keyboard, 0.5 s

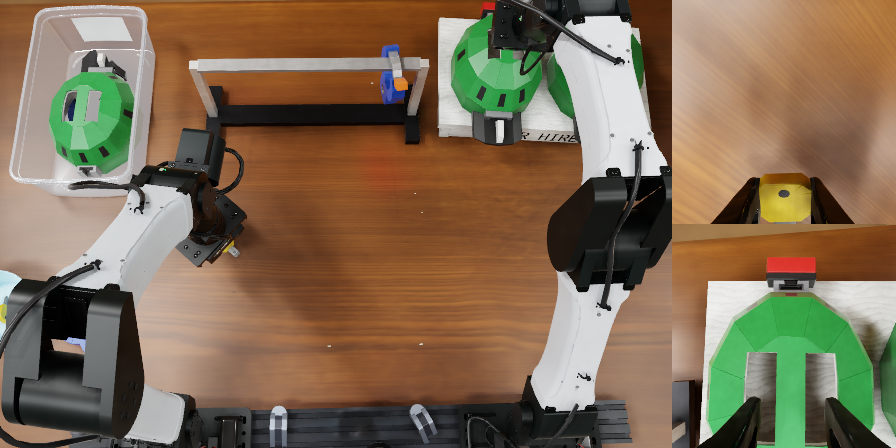R 270 716 538, 3 86 51, 100 0 -7, 33. L -176 853 252, 4 100 6, 65 -7 75, 25. Camera 894, 0 95 31, 100 0 0

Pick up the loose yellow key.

L> d41 f3 w17 k1 q30 l2 x25
